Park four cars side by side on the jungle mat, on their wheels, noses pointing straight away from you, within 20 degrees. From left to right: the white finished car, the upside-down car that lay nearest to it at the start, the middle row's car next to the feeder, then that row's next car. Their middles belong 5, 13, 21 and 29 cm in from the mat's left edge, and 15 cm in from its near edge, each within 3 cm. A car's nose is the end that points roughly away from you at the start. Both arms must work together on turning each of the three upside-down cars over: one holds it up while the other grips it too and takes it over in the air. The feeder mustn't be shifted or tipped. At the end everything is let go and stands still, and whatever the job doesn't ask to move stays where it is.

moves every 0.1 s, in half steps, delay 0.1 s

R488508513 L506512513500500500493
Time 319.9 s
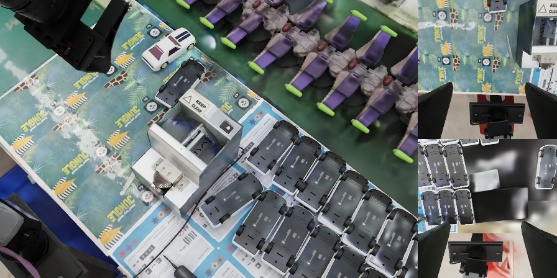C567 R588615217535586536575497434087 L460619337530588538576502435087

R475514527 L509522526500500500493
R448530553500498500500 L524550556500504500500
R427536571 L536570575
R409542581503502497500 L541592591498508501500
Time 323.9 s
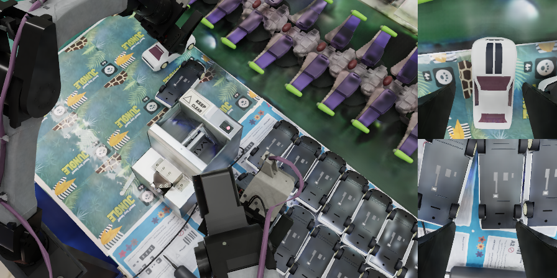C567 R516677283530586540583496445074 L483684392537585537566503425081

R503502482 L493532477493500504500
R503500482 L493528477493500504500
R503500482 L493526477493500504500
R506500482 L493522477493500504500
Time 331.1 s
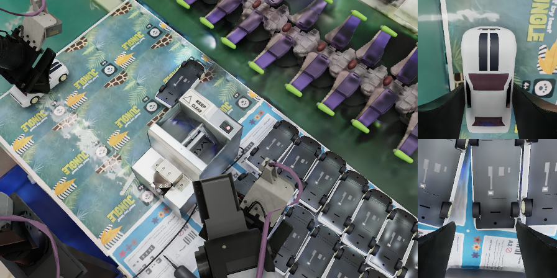C567 R516680281531587538583495445074 L411688365529589535575501434052

hold
hold
R500500500500500500477
R500500500500500500477
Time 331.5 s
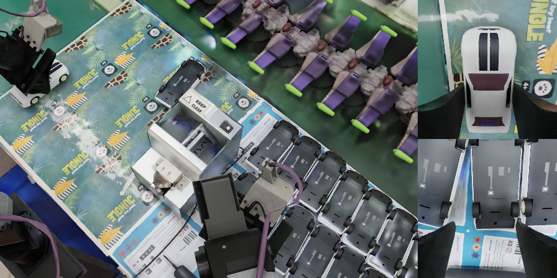C567 R516680281531587538583495445069 L411688365530589535574501433052

R500500500500500500487
hold
hold
hold
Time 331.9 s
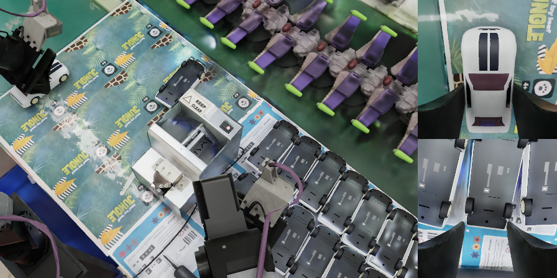C567 R516680281531587538583495445051 L411688365530589535574501433052

R505482503502502499510
R510466505502502499510
R525462523507508499506
R538464538513512500500
R547478542513516500500
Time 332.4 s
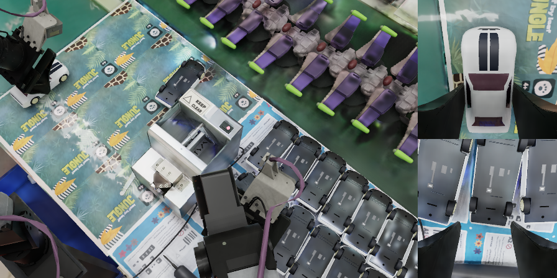C567 R516676282531587539583496444061 L411688365530589535574501433052

R551494538511518498500
R545508530509514498500
R535512525507512496500
R530512519506510498500
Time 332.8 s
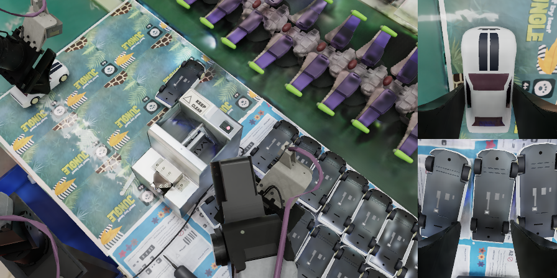C567 R522675288532585541580499439061 L411688365530589535574501433052

R523512514506510498500
R522508510506508498500
R520506504503508497500
R520506499500508497500
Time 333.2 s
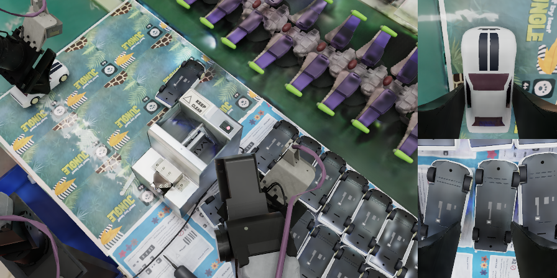C567 R523676290533584543579501438061 L411688365530589535574501433052

R520506499500508497500
R520506499500508497500
R520506499500508497500
R516506497500506497500
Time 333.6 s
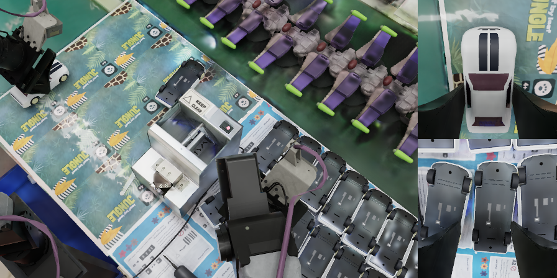C567 R524676290534584543578501437061 L411688365530589535574501433052

R509506498
R503506497
R502508496
R502508496
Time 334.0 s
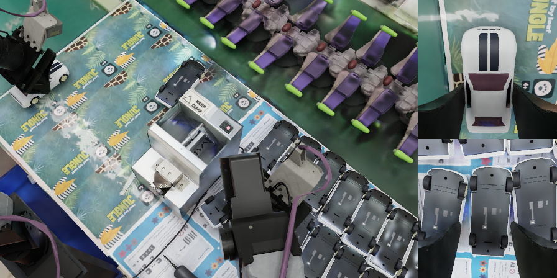C567 R525676291535583543577500436061 L411688365530589535574501433052

R500506494
R500504497
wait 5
R496506498497498500500
R490514498
R489520496494498500500
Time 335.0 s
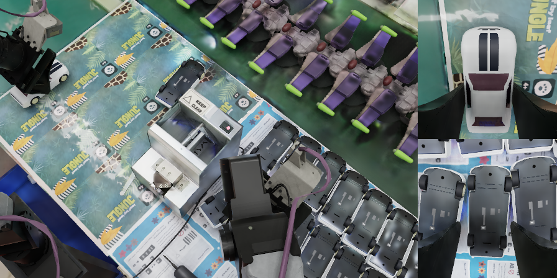C567 R525677290536584542577500436061 L411688365530589535574501433052

R489520496494496500500
R489520496494496500500
R486516496494496500500
R487510498
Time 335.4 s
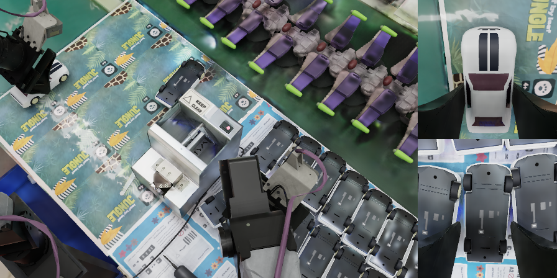C567 R525681289536585539577497436061 L411688365530589535574501433052

R489504499
R489498499
R489496499
R489496499
R492496499
R492496499
R493496501
R493496501
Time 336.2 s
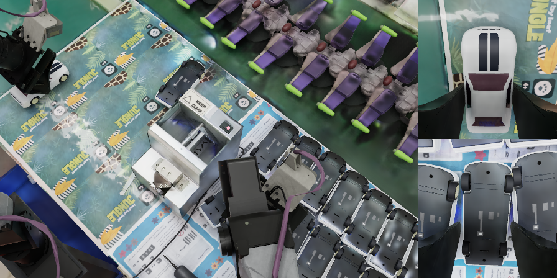C567 R525682289536585538577496436061 L411688365530589535574501433052

R496496501
R497496503
R497496503
R498496504
R498496504
R498496504
R498496504
R498496504
R500496503
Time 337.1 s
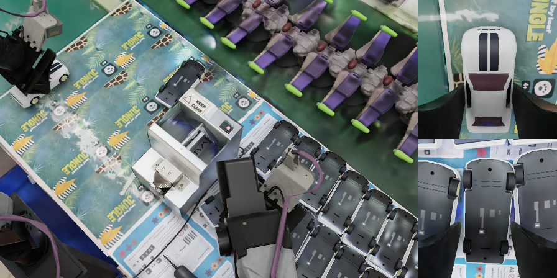C567 R524682289536585538577496436061 L411688365530589535574501433052

hold
hold
hold
R500500500502500499476 L500500500500500500517
R500500500502500499476 L500500500500500500517
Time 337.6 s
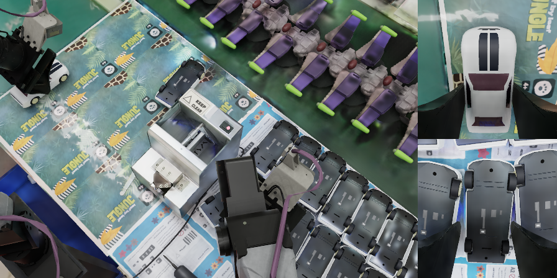C567 R524682289536585538577496436057 L411688365530589535574501433053

R500500500500500500485 L500500500500500500513
R502500499500500500485
R502500499500500500485
hold
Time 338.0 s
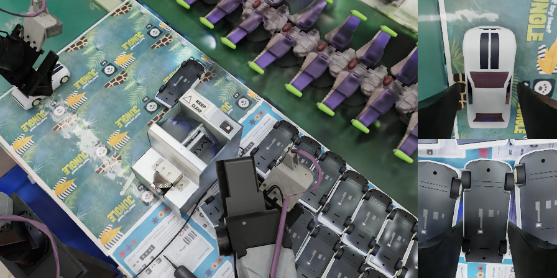C567 R524682289535585538577496437052 L411688365530589535574501433068

R503480500 L501482502
R502460499 L504464505
R502420506509500511490 L508416512
R501384520524500524490 L510374523508500501500
R497368524538498541490 L528348508511500498500
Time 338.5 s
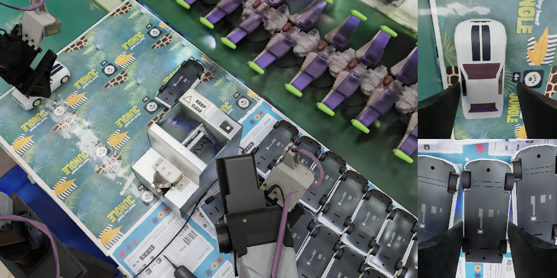C567 R523678288532587537578498438052 L412682362531591527575494434068

R498358528547498555490 L551336488513500494500
R497376524549496560490 L576344463511500491500
R488410505541490563490 L592358447507498486500
R480434499536488567490 L601376434504496483500
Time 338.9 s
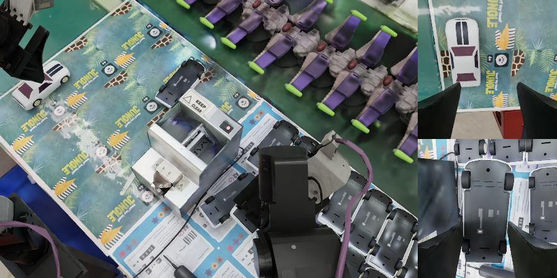C567 R525659294513580559575531441052 L419662357534590526575492434068

R475438498536488569490 L605388426501494480500
R472428498537488571490 L615398422496490474500
R470420496539486572490 L622404421491488468500
R471418494539486572490 L635416424482486458500
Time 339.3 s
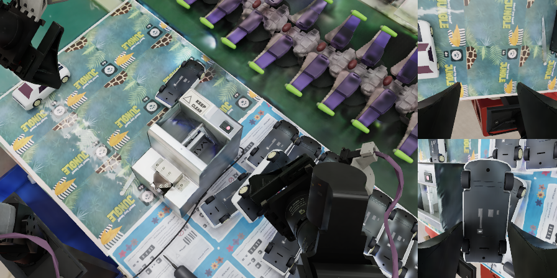C567 R524651297488565575562564455052 L436647344541588522574482435068

R474422491537484574490 L640424424477484451500
R473426487534484573490 L649432425469482442500
R476430484531484573490 L653436423465482438500
R476436481528484569490 L649448422458482436500
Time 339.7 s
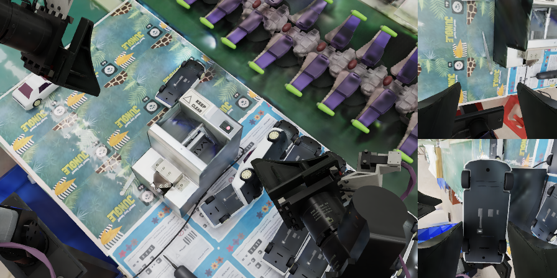C567 R523639301468534588538590479052 L458637334559579517571459442068

R480446483522482565490 L642460417449484438500
R483468486513482560490 L626466423446486441500
R487492490503484556490 L612470425446488446500
R492506491495488544490 L597474429445488452500
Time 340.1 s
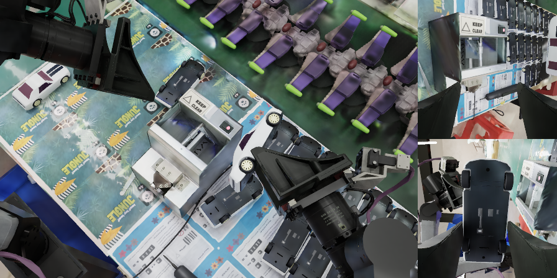C567 R520626301456501590512599504052 L482632326581558511556431454068

R498506491493492535490 L587476433446490459500
R501506492493494522490 L577480439447492463506
R501510492493496514490 L569486446450492466506
R502512493494496508490 L565490450451492468500
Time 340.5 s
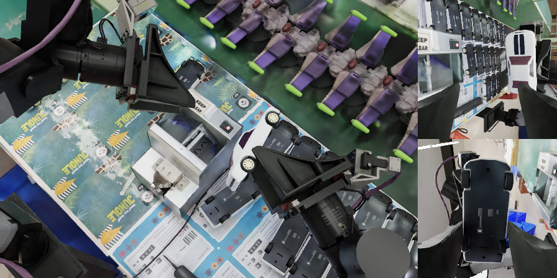C567 R519626301453494588497600505052 L498629320593537506537413468072

R502512493495496507490 L561492455454492471500
R502514493495496504490 L555494463458492476500
R503512495 L551502477462490480500
R505508496 L541512489465490488500
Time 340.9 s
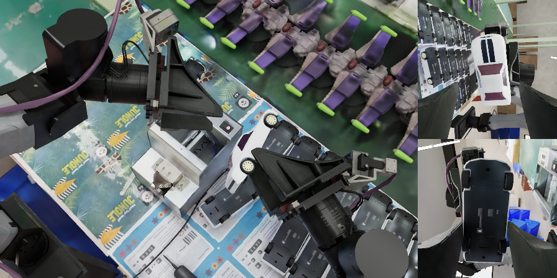C567 R519627300452494588494600503052 L509625313598517501517403482073

R504502499 L530518495471490494500
R504502499 L517512498480490499500
R503500500 L509508498487492500500
L504506499494494500500
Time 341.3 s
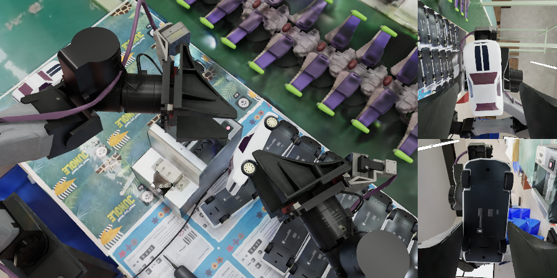C567 R519627300452495587494600502052 L513626312599513501513401495073

L504506499
L503506497
L503506497
L502506499
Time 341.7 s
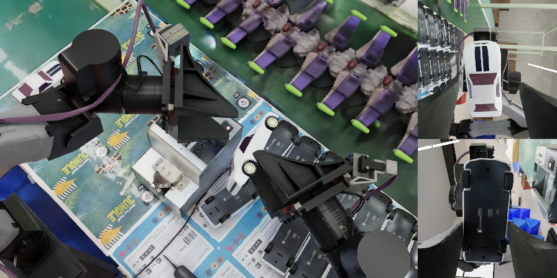C567 R519627300452495587494600502052 L513627312599513502513401497073

hold
hold
hold
hold
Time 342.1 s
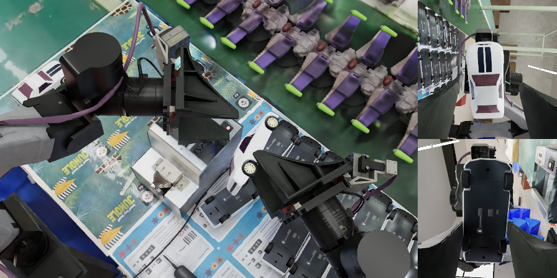C567 R519627300452495587494600502052 L513627312599513504514401497073

L513504491496498501500
L525510483490494503500
L535512483490492503500
L539514490491490505500
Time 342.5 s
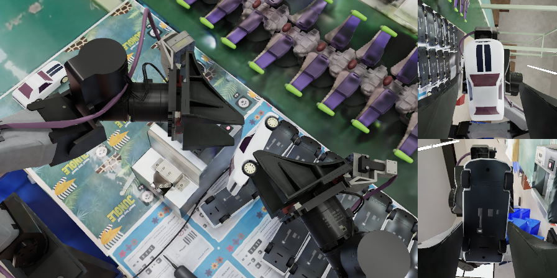C567 R519627300452495587494600502052 L516628309599514503514401499073

L536514496493492504500
L533506498496492501500
L527498501499494498500
L523494502
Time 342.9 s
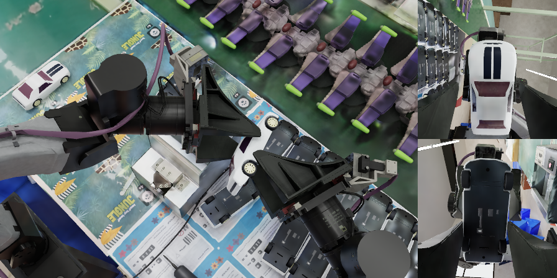C567 R519627300452495587494600502052 L521631306599516505516401502073

L515492505
L512490508
L509486508
L508486506
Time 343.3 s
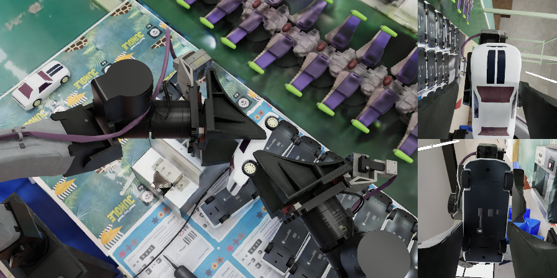C567 R519627300452495587494600502052 L523632306598517506517401503073

L507484505
L507484505
L507484505
L505486503
L503488503
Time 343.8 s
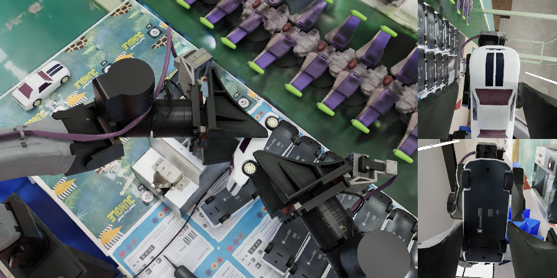C567 R519627300452495587494600502052 L523631306598516507516401503073

L501494502
hold
hold
hold
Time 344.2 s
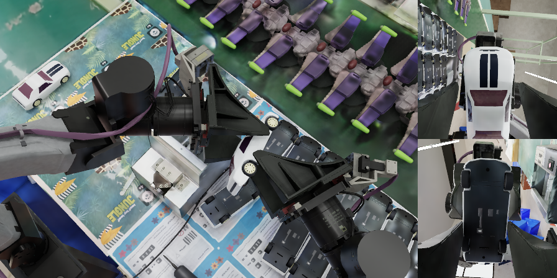C567 R519627300452495587494600502052 L523630307599515507515401502073

L500500500500500500463
L500500500500500500463
L500500500500500500480
L500500500500500500485
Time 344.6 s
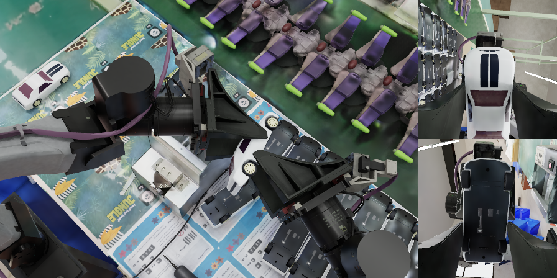C567 R519627300452495587494600502052 L523630307599516507515401503052

L500500500500500500485
L500500500500500500485
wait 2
R500500500501500502523
R500500500501500502523
R500502500498500501517
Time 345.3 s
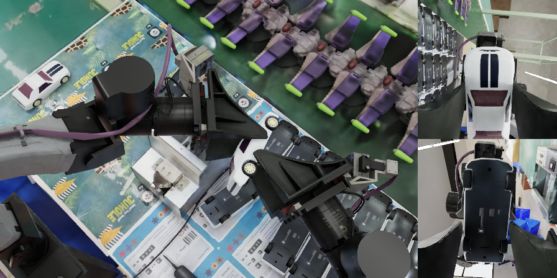C567 R519627300452494587494600504065 L524630307599516507516401503052

R498506501
R498504501
R498506501
R518506493 L490496506504500505490
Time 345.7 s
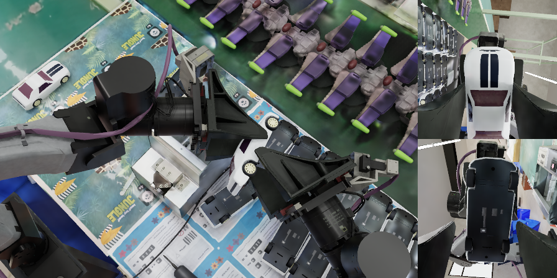C567 R519627300452494587494600504074 L524630307599516507516401503052

R538506486498502501500 L479496513507500508490
R563520466492504494500 L457490521516504515490
R576532450487504488500 L438482527525506520490
R545540445481504474500 L424468526535514520490
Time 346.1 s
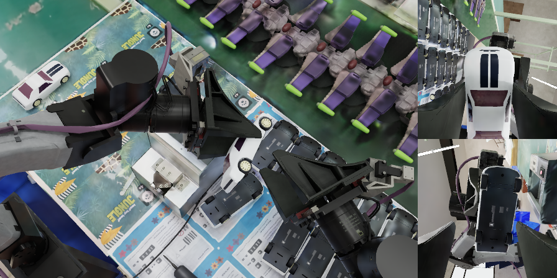C567 R528630298455498589494600499074 L520635310596528508528404505052

R502528448483502462500 L420458521543520519490
R473524463483502449500 L418464521545524522490
R469530479483504441500 L416470519548526522490
R472538501482508436500 L412474523551528525490
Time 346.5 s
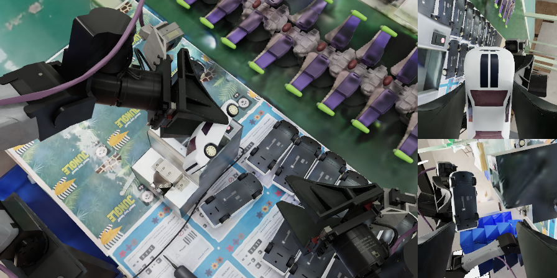C567 R531642291458526587505596474074 L506635315588547508547412495052

R480530520485510431500 L409478526552528527490
R486522530484512429507 L402482534556530531490
R490522535481514429507 L398492541557532538490
R496532538477516430505 L396508548558532545490
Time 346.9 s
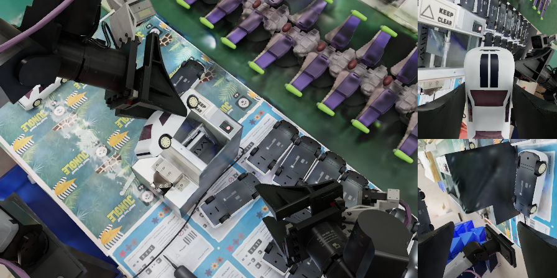C567 R524652291471554579530584454079 L490633319577563509563426476052

R499552538470518431500 L393524553559530550490
R501562538468520432500 L390538553557528554490
R503560540468520432500 L387546553557526557490
R504548539473518438500 L398574541552526558490
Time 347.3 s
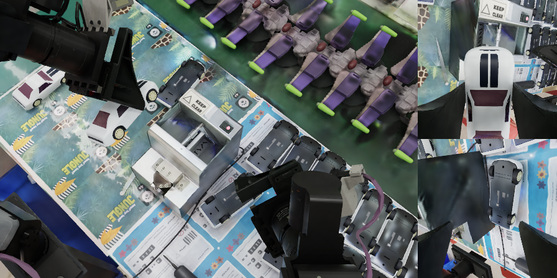C567 R520662295494576565551558437081 L473636326560578517574453452052

R507538536476516444500 L406598526548524559490
R511522528485514455500 L428636502537518552490
R511510525491512465500 L446654489528514545490
R509498516499508477500 L462656480517510535490
